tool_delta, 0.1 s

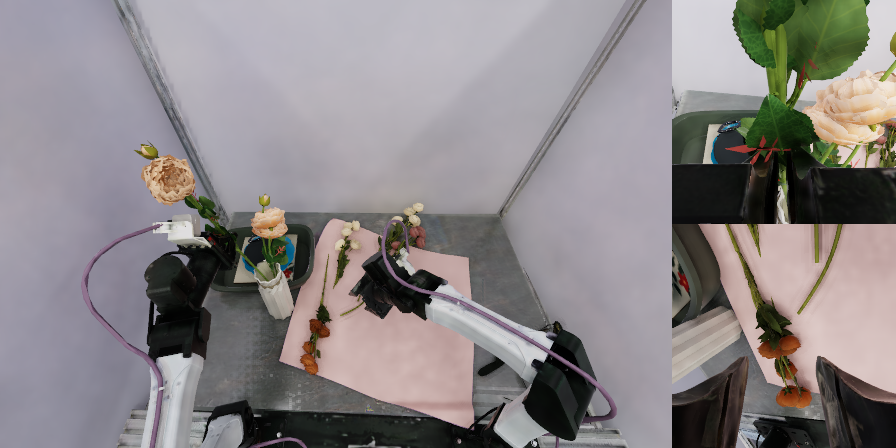R 53 726 342, -25 83 50, 72 50 -48, 54. L -253 518 401, 12 1 99, 97 -23 -11, 2. Camera 884, -2 77 64, 100 2 0

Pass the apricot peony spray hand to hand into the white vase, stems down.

R495506520481497510501 L467510503493501505498
